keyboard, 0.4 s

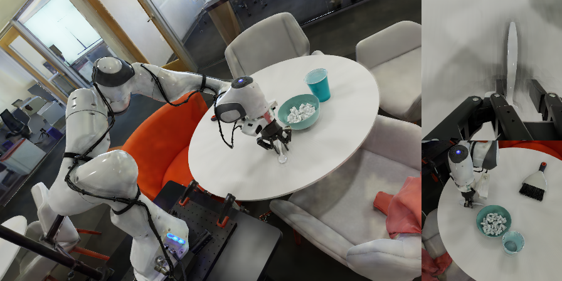R -119 729 745, 0 100 0, 100 0 -6, 36. Camera 746, -34 55 76, 85 52 0

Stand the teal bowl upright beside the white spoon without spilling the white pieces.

> a1 r38 w3 x1
